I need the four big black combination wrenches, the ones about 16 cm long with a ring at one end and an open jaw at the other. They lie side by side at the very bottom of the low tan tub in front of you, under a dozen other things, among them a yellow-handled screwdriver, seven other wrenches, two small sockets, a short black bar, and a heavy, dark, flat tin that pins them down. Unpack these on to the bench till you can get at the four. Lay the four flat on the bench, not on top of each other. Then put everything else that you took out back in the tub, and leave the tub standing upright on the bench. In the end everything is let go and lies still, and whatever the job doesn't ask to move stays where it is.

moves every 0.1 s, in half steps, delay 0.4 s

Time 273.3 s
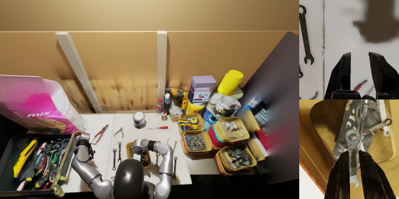C549 R484747324501600497401502514010e522680310 L401734316501598482401499487022e415671295

R500506502502498500511
R500506500502498500508
R502506500
R502504500
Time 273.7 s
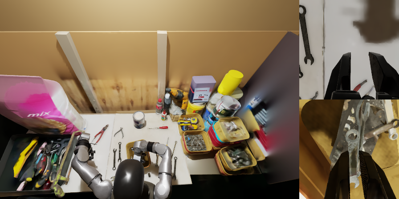C549 R484752324501600498401502515011e520683310 L401734316501598482401499487022e415671295

R502504498
R500478498
R500454500
R512442501496500500500
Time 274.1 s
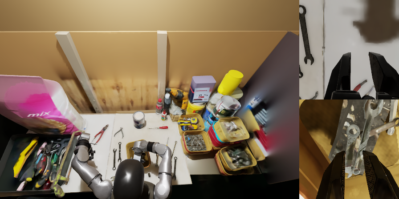C549 R484753325501600499401501515020e520683310 L401734316501598482401499487022e415671295

R522444498492502503500
R518466497492500503500
R504482496
R496494496
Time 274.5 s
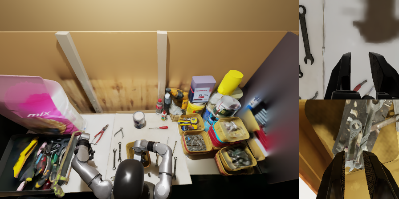C549 R485749326502600500401502515020e521681310 L401734316501598482401499487022e415671295

R496494500
R496494500
R496494500
R496496500
